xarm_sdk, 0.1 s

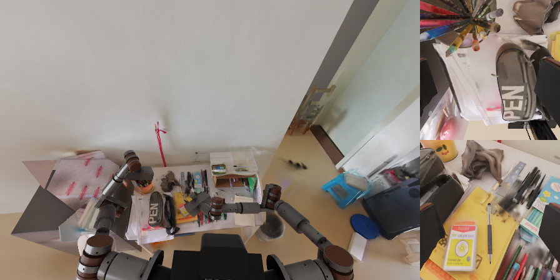R 397 143 149, 58 53 -62, 68 -74 0, 72. L 467 444 206, 1 -1 -100, 2 -100 1, 72. Camera -67 45 1222, 67 -1 -74, 3 -100 3
right.set_servo_cartesian([396.8, 143.3, 148.5, 179.8, -51.8, 42.6])
right.set_gripper_position(850)
left.set_servo_cartesian([466.8, 444.0, 206.3, 179.2, -0.7, 1.2])
left.set_gripper_position(850)

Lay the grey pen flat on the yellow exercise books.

finish()
